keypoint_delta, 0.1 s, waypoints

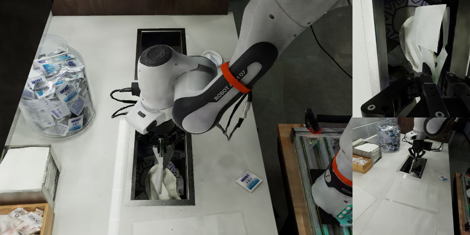R -40 856 597, 0 100 1, 100 0 2, 14. Camera 901, 0 77 64, 100 0 0

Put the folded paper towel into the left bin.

R496565501512499499484500497
